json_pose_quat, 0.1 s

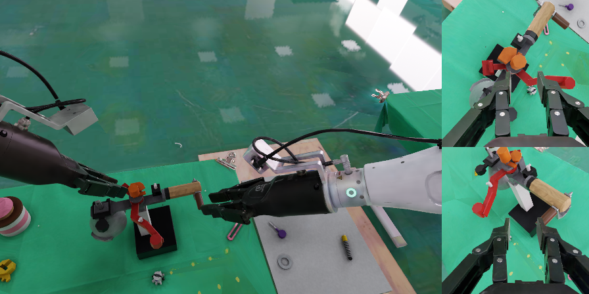R 489 -121 264, 35 73 -58, 75 -59 -29, 34. L 541 62 290, 14 -54 -83, -78 -58 24, 33. Camera 220 -48 763, 63 -19 -75, -20 -98 7
{"right": {"position": [0.489, -0.121, 0.264], "rotation": [0.308, -0.826, -0.331, -0.337], "gripper": 0.034}, "left": {"position": [0.541, 0.062, 0.290], "rotation": [0.226, 0.868, -0.401, 0.185], "gripper": 0.033}}

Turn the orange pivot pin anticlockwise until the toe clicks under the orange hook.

{"left": {"position": [0.547, 0.058, 0.290], "rotation": [0.185, 0.842, -0.469, 0.190], "gripper": 0.034}}
